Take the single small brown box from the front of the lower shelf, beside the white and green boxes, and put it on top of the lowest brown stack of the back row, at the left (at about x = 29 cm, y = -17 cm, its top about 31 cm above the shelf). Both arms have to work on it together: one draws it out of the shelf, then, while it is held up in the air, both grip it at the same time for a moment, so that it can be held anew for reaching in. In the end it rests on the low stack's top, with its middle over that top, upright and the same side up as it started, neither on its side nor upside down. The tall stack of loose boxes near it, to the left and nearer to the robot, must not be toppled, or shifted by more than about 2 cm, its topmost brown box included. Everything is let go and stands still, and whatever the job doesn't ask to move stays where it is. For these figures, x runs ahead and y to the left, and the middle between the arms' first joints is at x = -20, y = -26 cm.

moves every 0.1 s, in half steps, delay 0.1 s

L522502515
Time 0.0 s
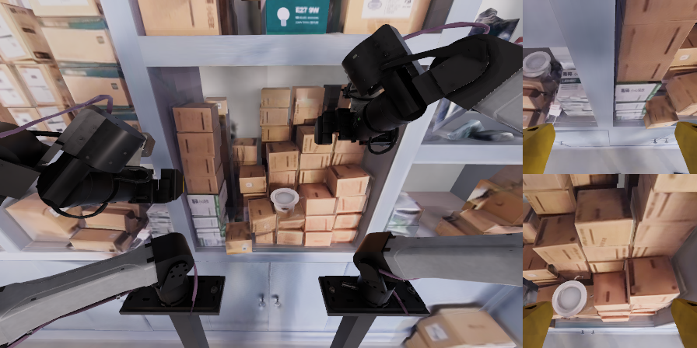C530 R548536356500554584600500500094 L441557339498551586600499503095

L542506529
L584512556
L614514577
L633526578499498494500
L641534570499498488500
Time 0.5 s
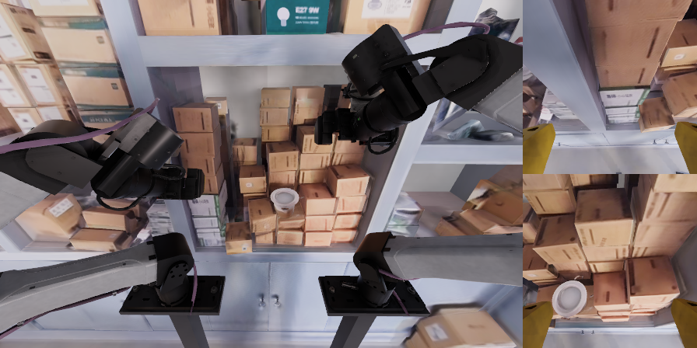C530 R548536356500554584600500500094 L455561348494555583600506503095

L635558545496492483500
L622576528493484479500
L603596516491476480500
L589608511490472478500
L572620509491472480500
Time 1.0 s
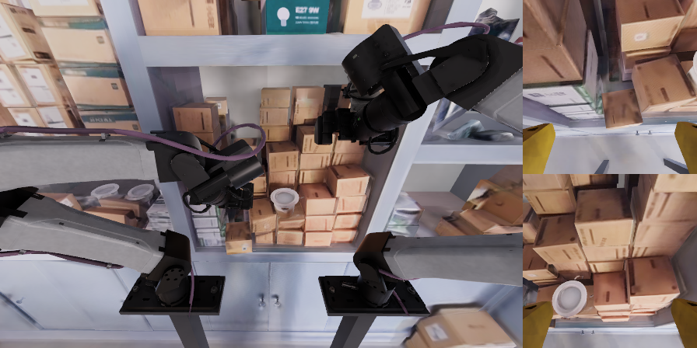C530 R548536356500554584600500500094 L479580353493565576600506505095

L565628507491474480500
L548638503489474480500
L539644499489476480500
L516644490489474482500
L500644482490474486500
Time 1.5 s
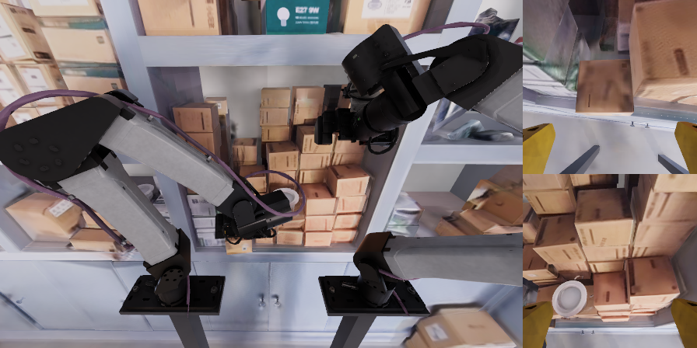C530 R548536356500554584600500500094 L486610352481572567598507519095

L489626482494476485500
L487610482497480486500
L496578499501486485500
L503554512503490487500
L506530517503494489500
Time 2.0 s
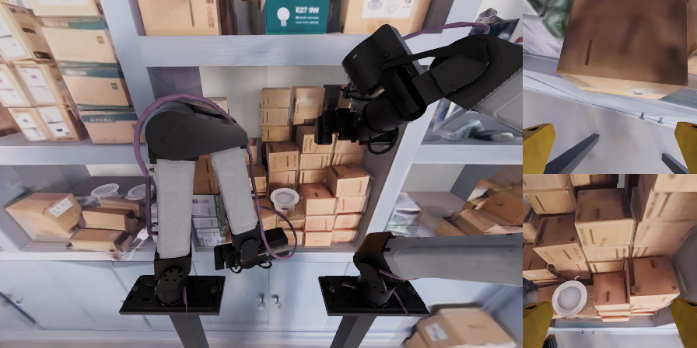C530 R548536356500554584600500500094 L483632350476575561595506529095

L500518516502496493500
L492510508
L486506501
L483506496498502509500
L478506495497502511500
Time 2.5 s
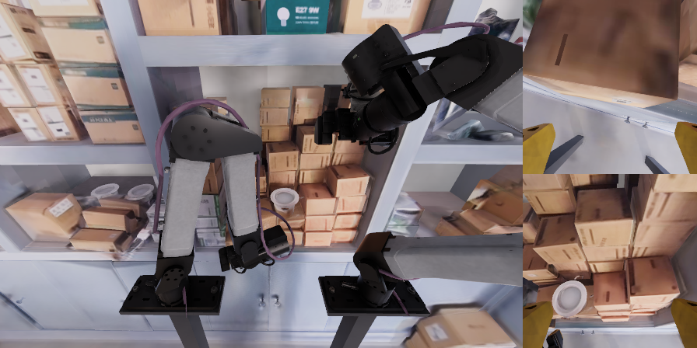C530 R548536356500554584600500500094 L486633352481575563595497532095

L476506494497502511500
L476504494497502511500
L476504494497502511500
L476504494495502512500
L476504494495502512500
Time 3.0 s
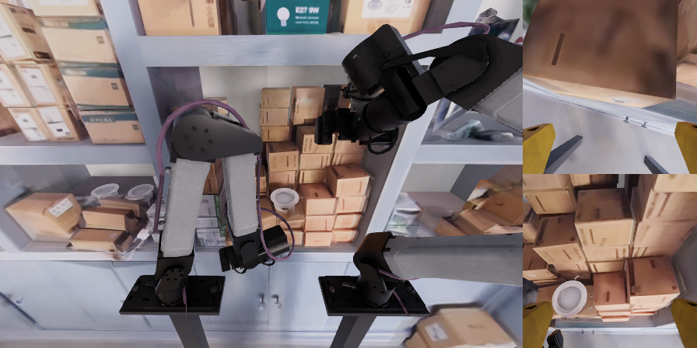C530 R548536356500554584600500500094 L486634352481576563595497531095

L476504494497502511500
L476504494497500511500
L476502494497500511500
L476502494497500511500
L476502494497500511500
L476502494497500511500
L476502494497500511500
L476502494497500511500
L478502493497500511500
L483502496498502509500
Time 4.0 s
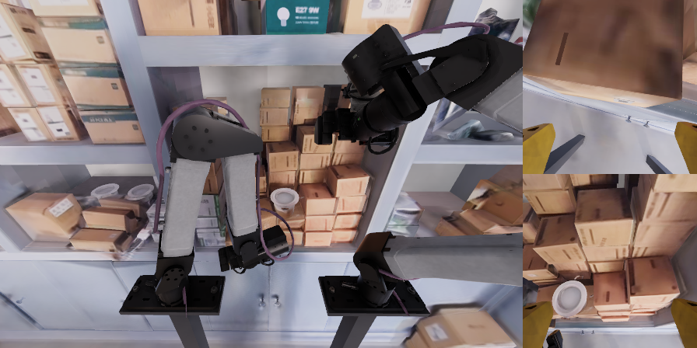C530 R548536356500554584600500500094 L484634352480576562595500532095

L489502497499502506500
L491500498
L494500499
L496500501
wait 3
L498500507
L499502513
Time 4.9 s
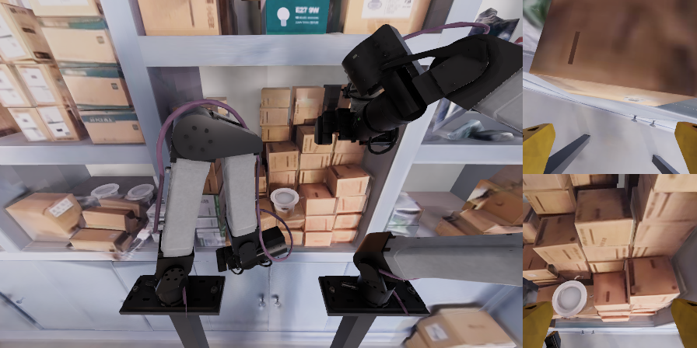C530 R548536356500554584600500500094 L483634352478576561595502531095

L499502515
L502502518
L505502519
L506502517
L508502517
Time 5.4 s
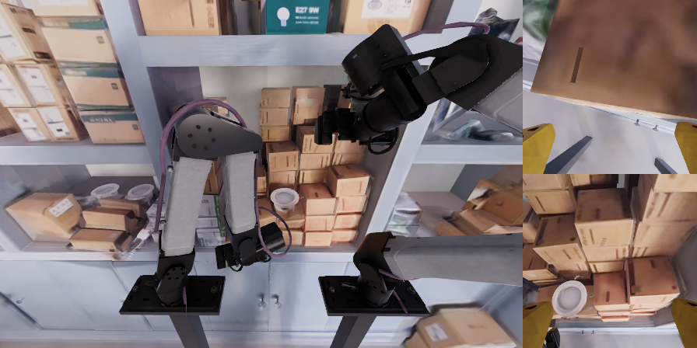C530 R548536356500554584600500500094 L481634355477576561595504532095

L508500517
L508500517
L505500511
L501502506
L499502504
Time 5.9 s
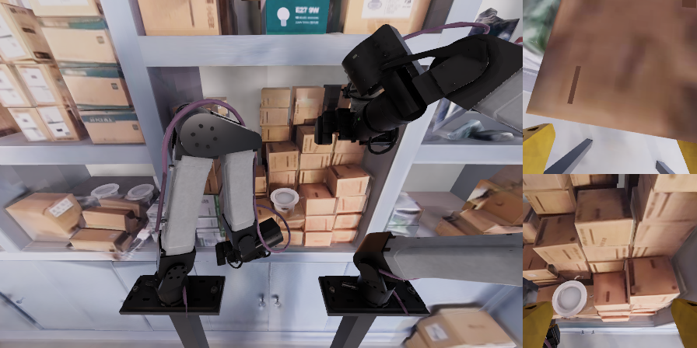C530 R548536356500554584600500500094 L481634357477575562595504531095

L497502503
L501502506
L504500507
L503500505
L503500503
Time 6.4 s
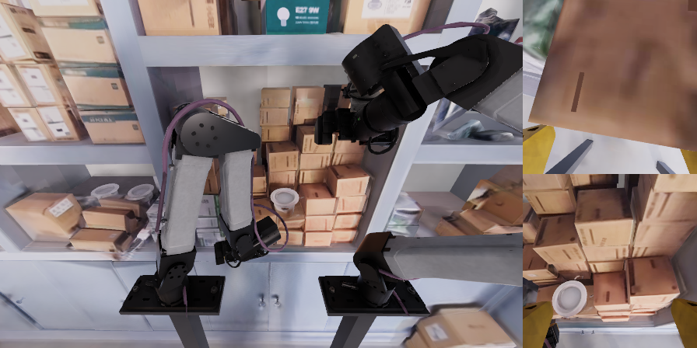C530 R548536356500554584600500500094 L480634358477575561595504531095

hold
L504500501
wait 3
L504500501
L504500509500504498500
L504500516
L503498522500512498500
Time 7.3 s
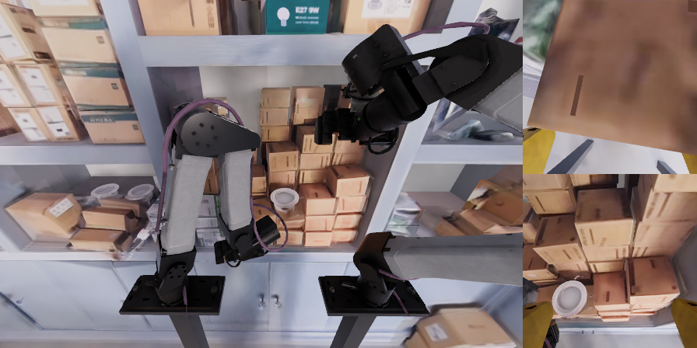C530 R548536356500554584600500500094 L480634358477576561595504530095

L504498524501518498500
L503498520501520498500
L506498517501518498500
L512496514501514498500
L513496509501510498500
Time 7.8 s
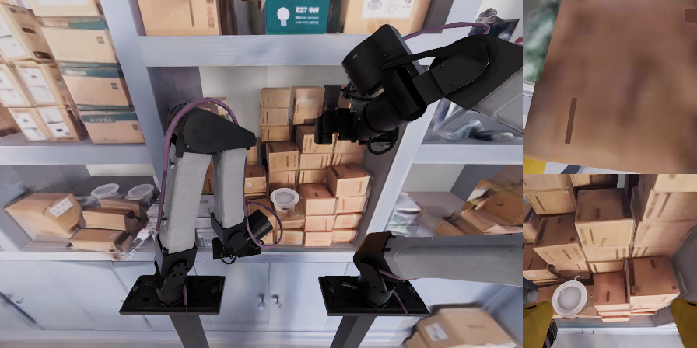C530 R548536356500554584600500500094 L478635361482576562597505523095

L512496507503506497475
L510498506503504497475
L507498504503502497485
L507498504503500497489
L507496504503500495489
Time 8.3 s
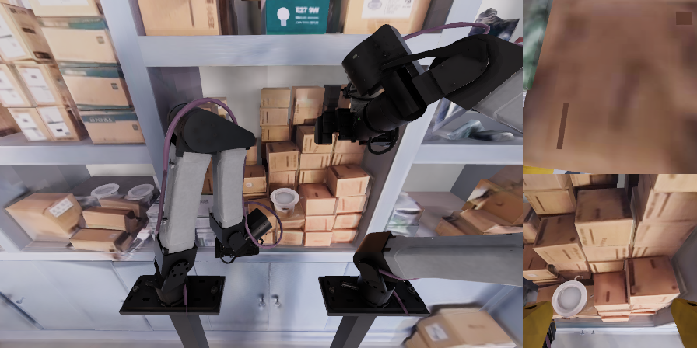C530 R548536356500554584600500500094 L479635361483576562598505520082

L507496504503500495489
L511496493
L514494480503502497490
L515490459501504498490
L516488440501504498490
L520484431503504495490
L522484431505500497490
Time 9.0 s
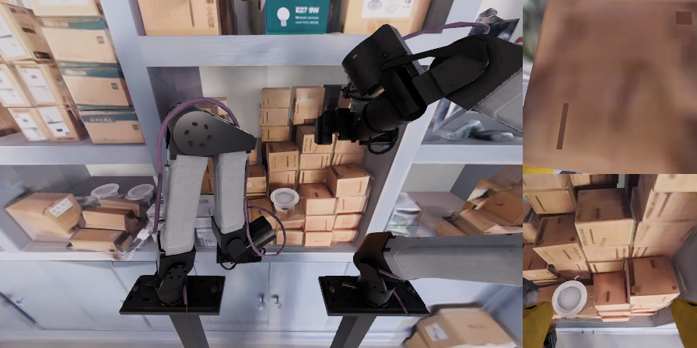C530 R548536356500554584600500500094 L483634352489578562599505512082

L532478437508502498490
L541470442508504498490
R494508499502490500500 L543430465509508496490
R488518501502478500500 L535394483510514498490
R477534499504458501500 L520362499510520500490
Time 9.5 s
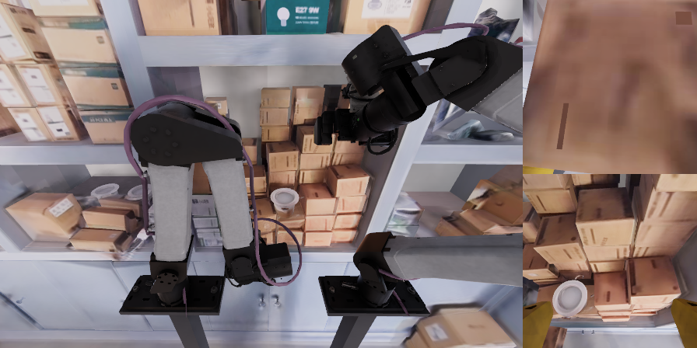C530 R548539356498554584600500503094 L495624340502578562600497500082

R465540498507440502500 L511354503510528508490
R448540498511424503500 L501362504510540516490
R430536499513410503500 L497370503509548520490
R416530492517402504500 L494382501507556521490
R407526484520394505500 L498392499505562519490
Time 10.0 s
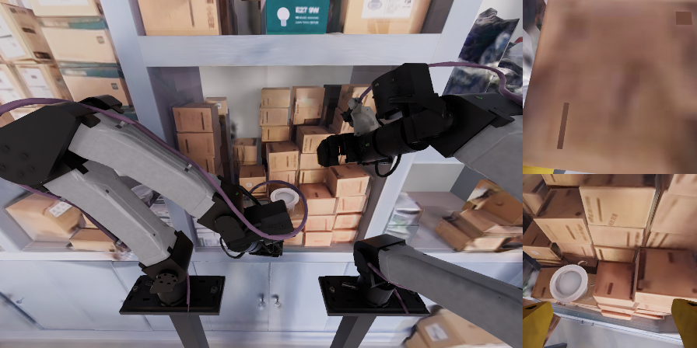C530 R548552357473556579595502531094 L499598341519575563597497476082

R408524471520394507500 L503400495504570517490
R412522462522394507500 L508404492503576514490
R416526453518398508500 L509414487504578509490
R420534443515402511500 L512420483503580505490
R425536430513406511500 L510436473502582501490
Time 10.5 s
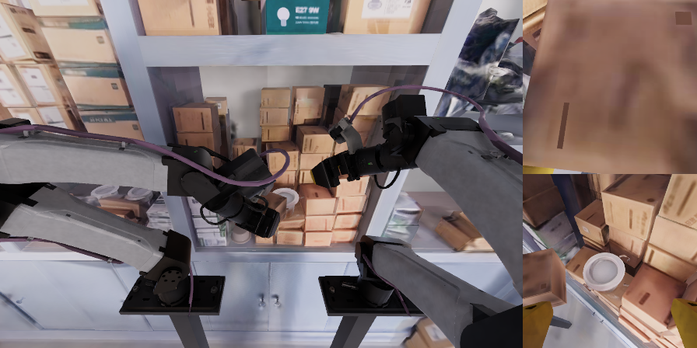C530 R538560354438552559570501572094 L497584342534577554583502444082

R433536420512410514500 L509446469502582500490
R438534414510412514500 L507456463503584495490
R441536412508416515500 L509458461502586493490
R443534409508418517500 L510458456503588489490
R444532407506420517500 L510456456504590484490
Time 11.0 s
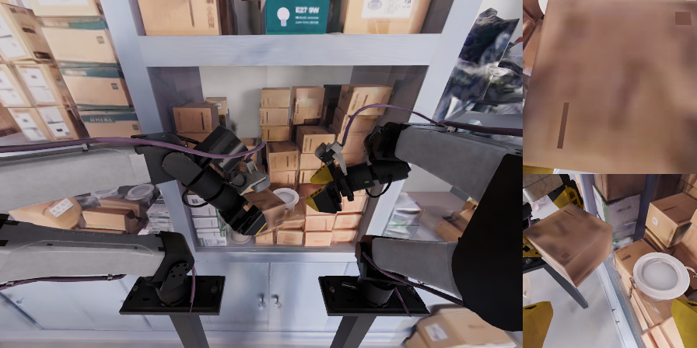C530 R530570343416550521525501597094 L493580339548581535555503417082

R447522418506432517500 L514456457506586482490
R450516430504446516500 L517458459506580482490
R451504450501466514500 L521460462508566482490
R451496469501482514500 L521462470508552482490
R459490485497496513500 L520464481508536482490
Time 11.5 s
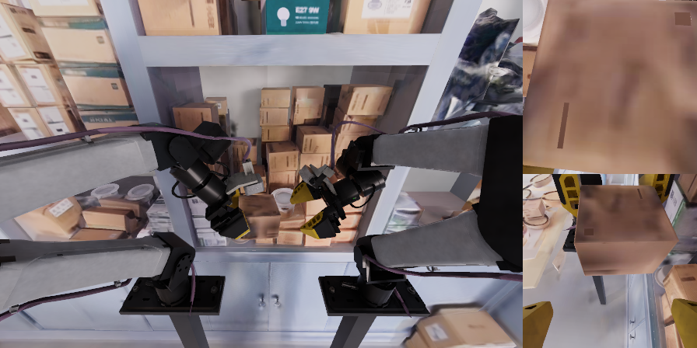C530 R521577332412547491488496599094 L491579334558581512520501402082

R468488494493502512500 L520464489506524484490
R479488497488506509500 L521466495506516484490
R486490495486504510500 L522466497506510484490
R494490491487502507500 L522466499506508484490
R495492487487500507500 L520466499506508484490
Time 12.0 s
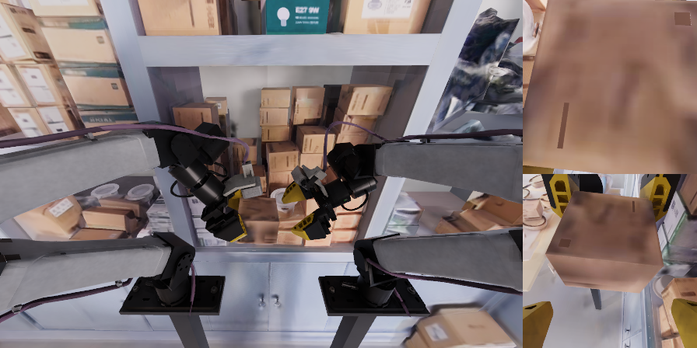C530 R518576334411546494490495599094 L491579333558581509515501401082

R496492484487498507500 L521466501506506484490
R496492484487498507500 L521466501506506484490
R496492484489498507500 L521466501506506484490
R496492484489498507500 L521466501504506484490
R496492484489498507500 L521466501504506484490
R496492483489498507500 L521466501506506484490
R496492483489498507500 L523466501506506484490
R498492482487498507500 L523466501506506484490
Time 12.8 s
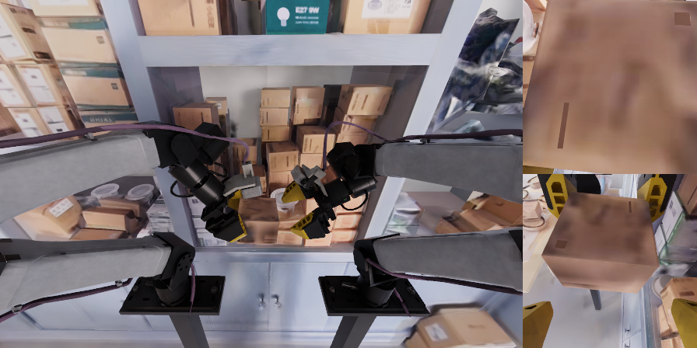C530 R518576334411546494491495599094 L491579333558581509514501401082

R498492482489498507500 L521466501506506484490
R498492482489496507500 L521466501506506484490
R498492482489496507500 L521466501506506484490
R498492482489498507500 L521466501506506484490
R497492480489498507500 L521466501504506484490
R497492480489498507500 L519468502504504484490
R498492482489498507500 L515478502503504489490
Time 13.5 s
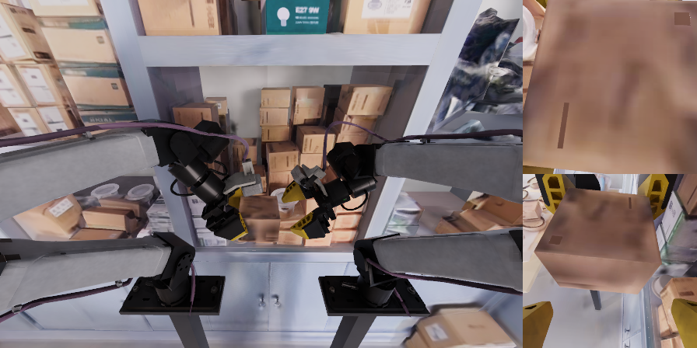C530 R518576334411546494491495599094 L492577332561579509513501401081

R498492482489498507500 L511484501504502491490
R498492482487498507500 L511486501504502493490
R498494482487498507500 L509486504504502493490
R498494482487496507500 L509488504504502493490
R495492481489496507500 L509488504504502493490
R495492481489496507500 L509488504504502493490
R491492480486494510500 L509488504502502493490
R485494481480492511500 L509488504502502493490
R485494479480492511500 L509488504504502493490
R483494480480492511500 L509488504505502495490
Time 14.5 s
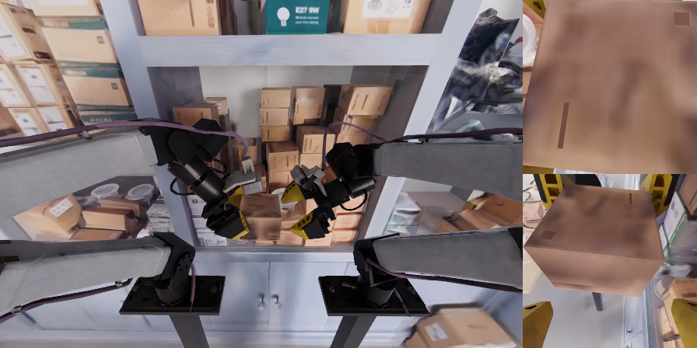C530 R517577334411545491489498599094 L493576332562578509513501401081

R481490480484494512500 L509488504505502495490
R483488480486494512500 L507488504505502495490
R483488480486496510500 L508488506503500495490
R483488480488498509500 L508488506503500495490
R482488476490498509500 L508488506505500495490
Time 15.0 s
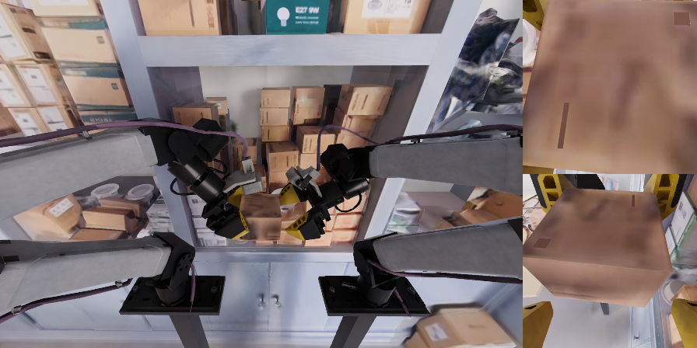C530 R514577333410543488487501599094 L493576332562578509512501401081

R482490476489498507500 L508490506505500495490
R487490481489500505500 L508490506503500495490
R492494485488500503500 L508490506503500495490
R498498490490500502500 L508490506503500495490
R500500490490500500500 L508490506503500495490
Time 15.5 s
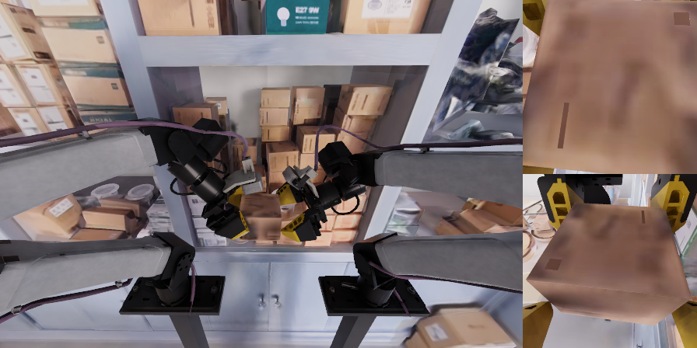C530 R512576331409540488487501599094 L493576332562578509512501401081

R499502488492498500500 L508490506503500495490
R501502487492498500500 L507490504503500495490
R501502487492498502500 L507490504503500495490
R501502487492498502500 L505494503
R501502487492498500500 L504496501
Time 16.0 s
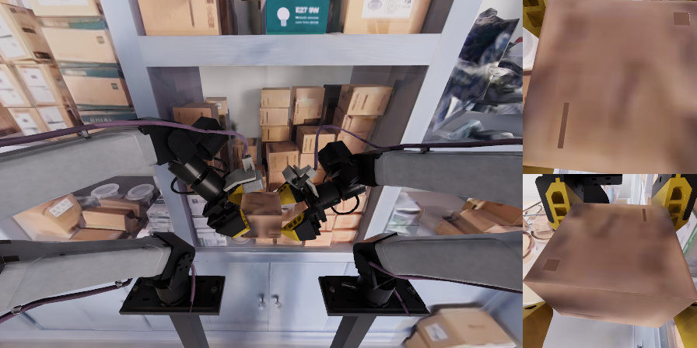C530 R512576331409540488487502599094 L493575333563577510512502401081

R501500487492498502500 L502496500
R501500487492498502500 L502496500
R501500487492498502500 L502496500
R501500487492498502500 L502496500
R499500488492498502500
R499500488494498501500
R500498490494498501500
R500496492
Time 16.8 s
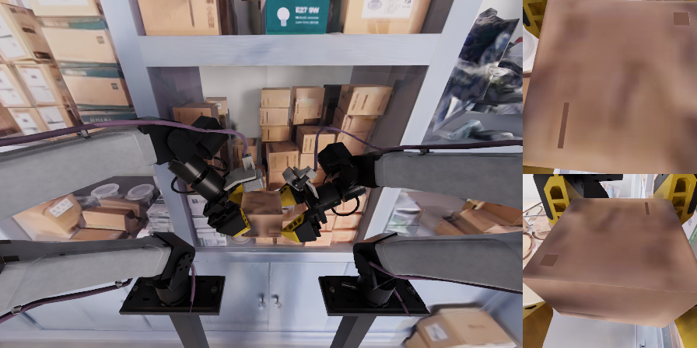C530 R512576330409540487488503599094 L494575333564576510512502401081

R500496492
R500498492
R500498492
R500496492
R500496492
R500496492
R500496492
R500496492
R498496492
R499496494
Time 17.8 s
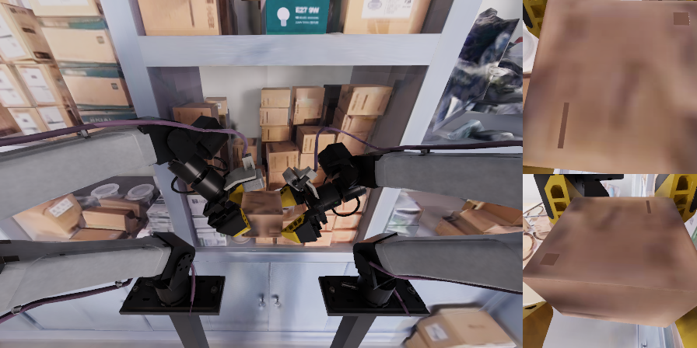C530 R512576330409540487488505599094 L494575333564576510512502401081

R499496496
R499496496
R497496497
R498496499
R498496499
R492492500504502499500
R488488503508504498500
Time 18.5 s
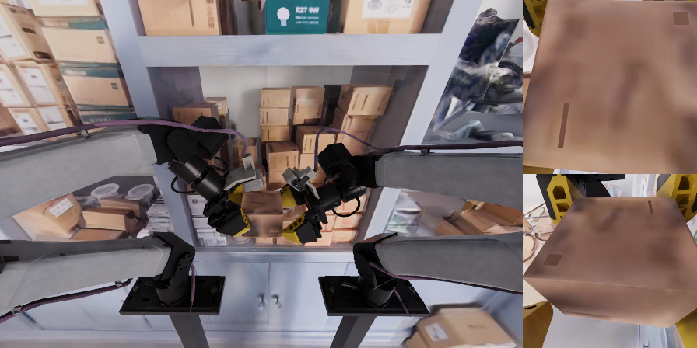C530 R512576329409540486487506599094 L494575333564576510512502401081

R483486506510510498500
R480486509508514498500
R482490511504514499500
R484490512502512500500
R489492513502508501500 L499502502
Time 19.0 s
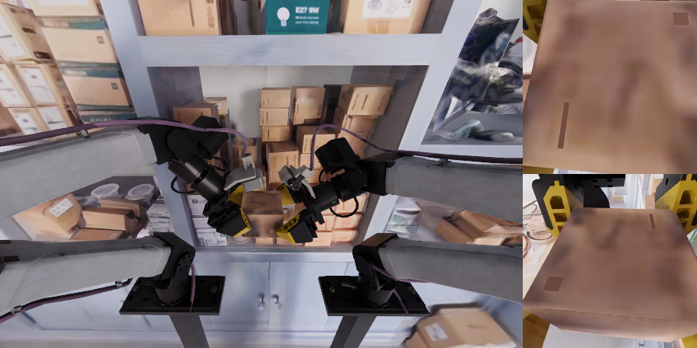C530 R509574329410542492492502600094 L494574332565576509512502401081

R493494512502506501500
R497496511504506501476 L499502502
R497498511504504501476
R498498507504502501486 L497504505
R498498507502502500490 L497504505
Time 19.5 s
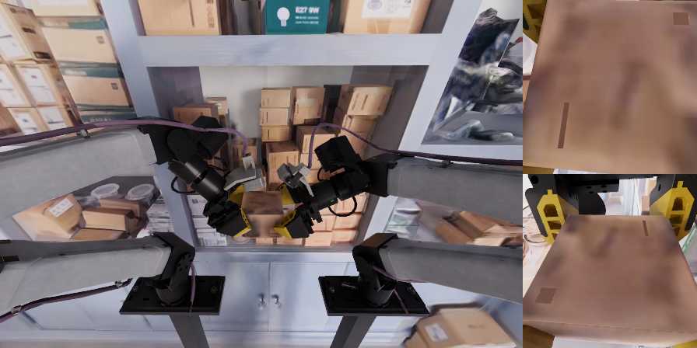C530 R509574329409542493493502600081 L494574332565576508511501401081

R498498507504502501490 L499504504
R498498507504502501490 L499504502
R498498507 L499504502
R498498507 L497504505
R498498507 L497504505
R498498507 L497504505
R498498507 L499504502
R498498507 L499504502
R499498506
R499498504 L499504502
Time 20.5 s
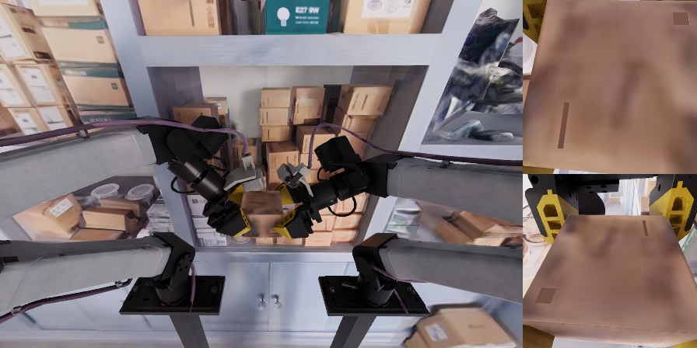C530 R508574330409542493493502600081 L494574332565576509511502401081

R499498504 L499504502500500500514
R499498504 L499504502500500500514
R499498504 L500504500500500500511
L500504498
L497506497
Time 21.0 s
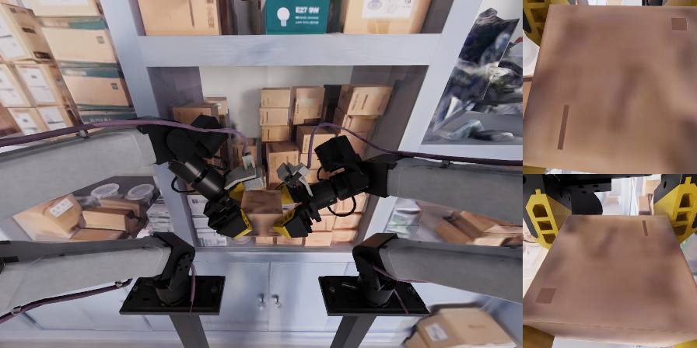C530 R508574330409542495495501600081 L494574333565575511512504401093

L497508495
R506496501 L490506494
R515496501 L484506492
R527494502 L473504490
R537488499500498502490 L465502484495504503500
R529466509500510502490 L461500477494508501500
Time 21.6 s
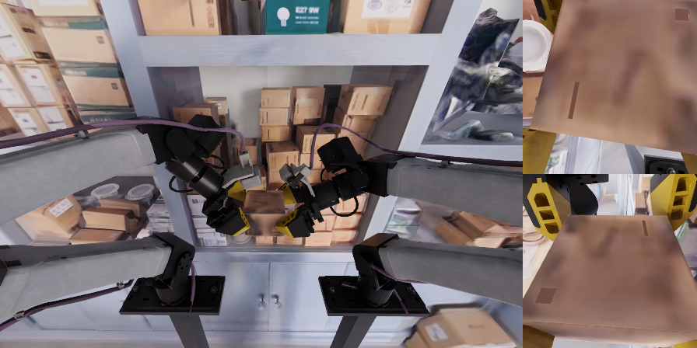C530 R512575332410544498499502600081 L491574335564575515516505401093

R519446518501520504490 L462498470492510502500
R507428537501538506490 L471500466492512500500
R502420557501554504490 L481500464491514498500
R500418576498568500490 L491502465489516499500
R499412587498574500490 L498504467489514499500
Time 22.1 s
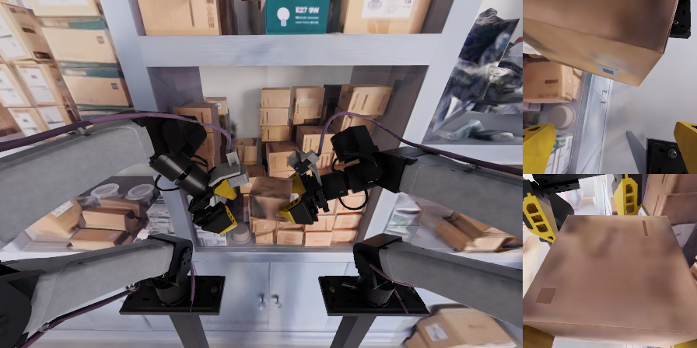C530 R513566338411543518519500598081 L485573335563576516516507402093

R496414602500580502490 L502502473489512499500
R496414610503584503490 L502504475489508497500
R486420625505584503490 L502502477489506497500
R478422635507584504490 L503502479489504497500
R464426647510580506490 L503504479489504497500
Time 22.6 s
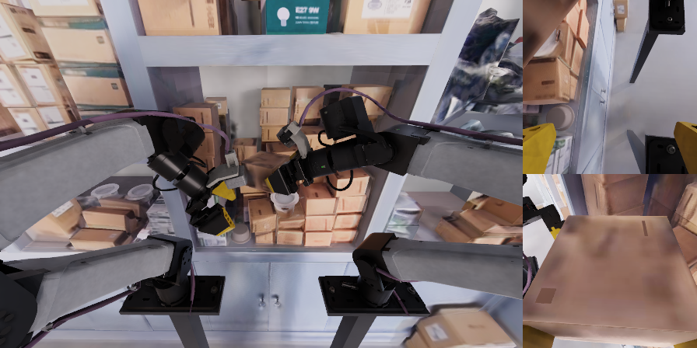C530 R507556352427549548556501583081 L485573334563576514513507401093

R455426651515576509490 L503504479489504497500
R453428652517570512490 L503504479489504497500
R454426649520564514490 L503504479489504497500
R460428646520556516490 L503504479489504497500
R463434643520548514490 L502504481489504499500
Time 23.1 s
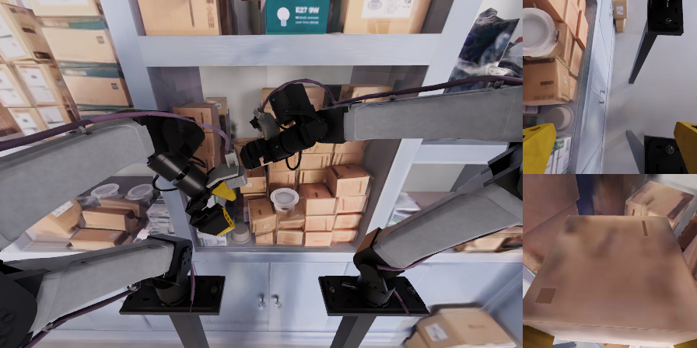C530 R495555377451553570581498558081 L485573333564576513513506401093

R473442624518540514490 L501504485492502500500
R481448608517534512490 L500504492494502499500
R494450584517526510490 L499504494
R498452566515522511490 L499504496
R503454547515516509490 L499504496
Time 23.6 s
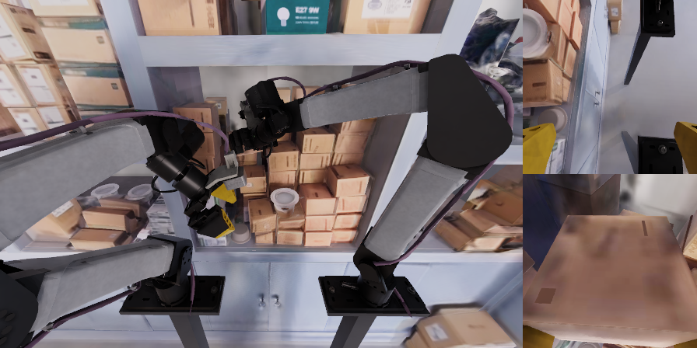C530 R489554393461550577589498546081 L485573332565576510512504401093

R504456534515512509490 L500504498
R507458527512510507490 L500504498
R506458525512510507490 L500504498
R506460525512510507490 L500504498
R506460525512510507490 L500504498
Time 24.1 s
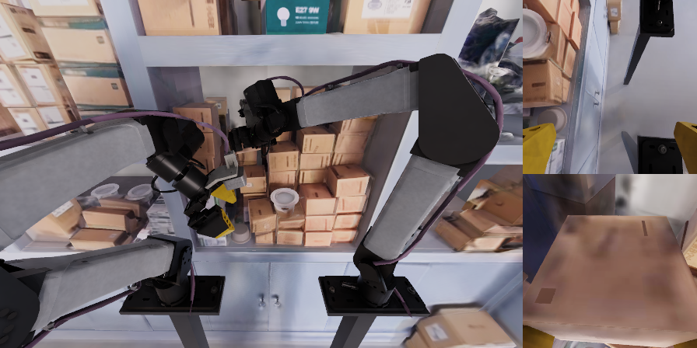C530 R488553395462549579590498544081 L485573332565576510511503401094

R506460523512508507490 L500504498
R506460523512508505490 L500504498
R506460523512508505490
R506460523512508505490
R506460523512508505490
R506460523512508505490
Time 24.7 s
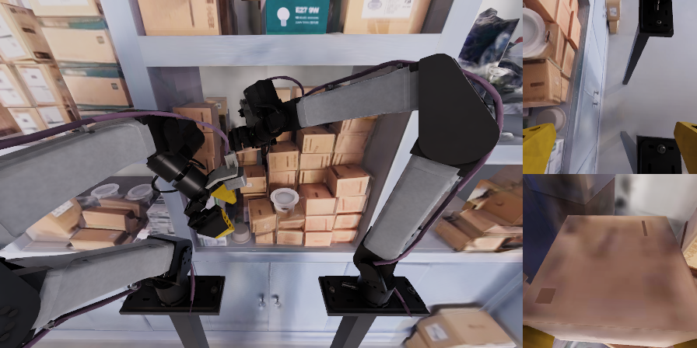C530 R488553395462548579590498544081 L485573332565576509511503401094

R505466521510508506490
R503480514507506502490
R502494508
hold
hold
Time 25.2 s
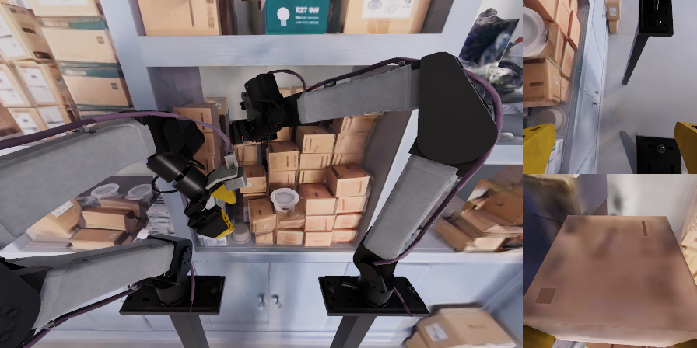C530 R489549398464544582591498541080 L485573332565576509511502401094

hold
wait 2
R496502509500504500490
R492504518500506500490
R486510534500514502490
R482516546500518502490
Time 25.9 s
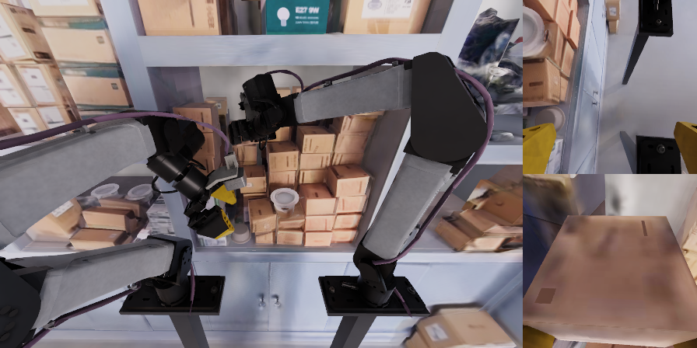C530 R488549400467544583592497538080 L485573332565576509511502401094

R484514551500524502490
R488510552500526502490
R495504548501528504490
R499502546500528502490
R504508540500524500490
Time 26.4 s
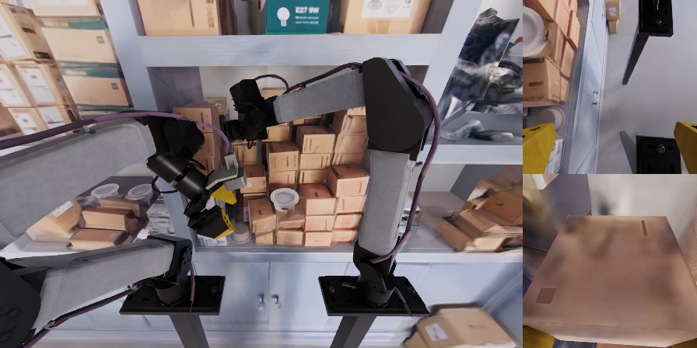C530 R483551412478543588597498525080 L485573332565576509511502401094

R505516538498522499490
R509526529495518497490
R511528526495516497490
R512532516495512497490
R512536507495510497490
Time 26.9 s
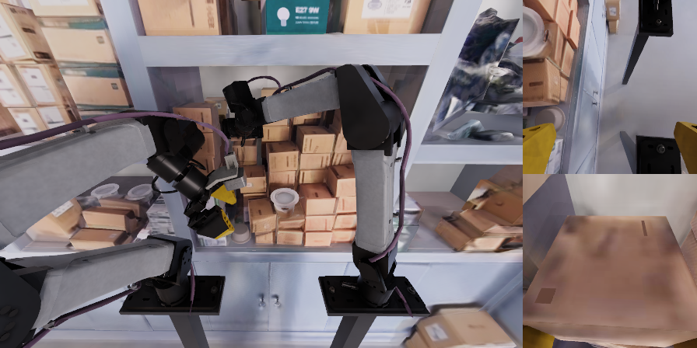C530 R482552418486542590599499516080 L485573332565576509511502401094

R513540503495508497490
R513542501495506497490
R513546501495504497490
R512552499495504497490
R512552497495502495490
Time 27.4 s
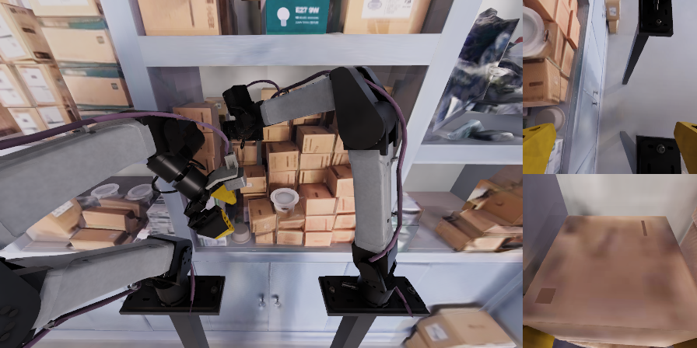C530 R483555420488542590599499513080 L485573332565576509511502401094

R509548494495502495490
R507540494495502497490
R507532496
R507532496495502495490
R509532494495502495490
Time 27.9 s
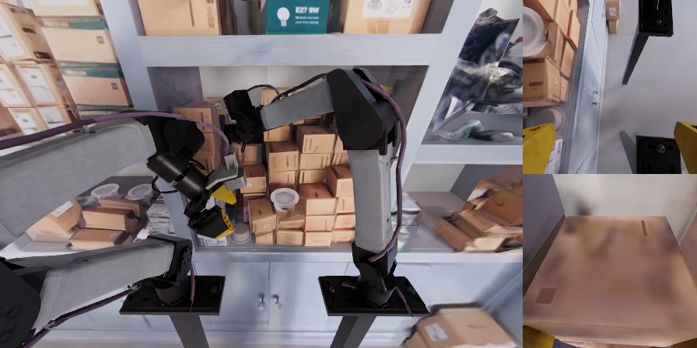C530 R483557420488541590599500513080 L485573332565576509511502401094

R509534494495502495490
R509532494495502495490
R509532494495502495490
R509534494495502495490
R509534494494502493490
R509534494492502494490
